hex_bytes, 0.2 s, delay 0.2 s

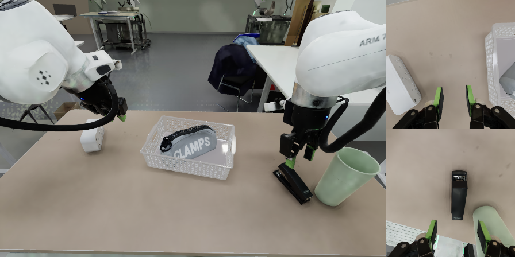R 300 376 336, 8 98 -20, 93 0 38, 62. L -242 343 486, 18 91 37, 97 -11 -20, 36. Camera 484, 1 62 78, 100 -2 0

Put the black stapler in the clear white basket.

7FF8007FD7F87F68024098008008008008008008FF
